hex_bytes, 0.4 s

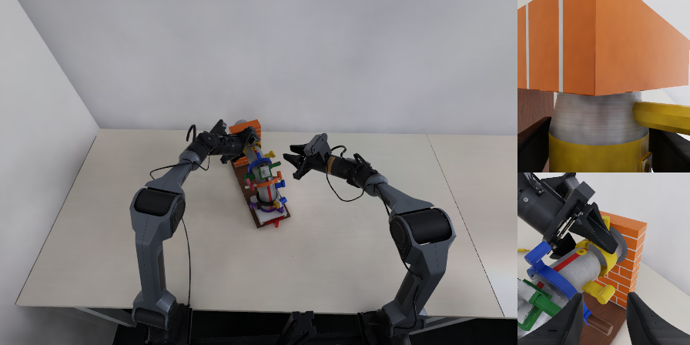R 97 714 569, -78 29 55, 58 0 82, 32. L -32 769 645, 58 63 52, 62 -75 23, 66. Camera 929, 0 82 57, 100 0 0

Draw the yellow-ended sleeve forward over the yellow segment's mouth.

800800800800800800AAC7A48017E67FF8107FD665
